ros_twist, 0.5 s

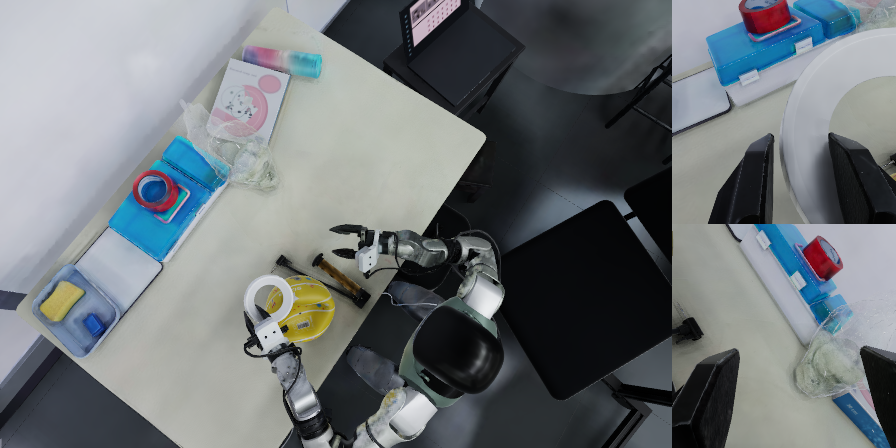R 329 -83 191, 86 47 -20, 45 -53 72, 58. L 384 164 215, 91 -29 -31, -36 -91 -21, 24. Camera 194 104 1284, 14 -20 -97, -82 -58 0

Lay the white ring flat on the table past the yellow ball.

right_twist: {linear: {x: -0.023, y: 0.039, z: -0.054}, angular: {x: -0.29, y: -0.03, z: 0.15}}
right_gripper: {position: 0.059}
left_twist: {linear: {x: -0.009, y: 0.107, z: -0.021}, angular: {x: -0.02, y: 0.16, z: 0.04}}
left_gripper: {position: 0.009}
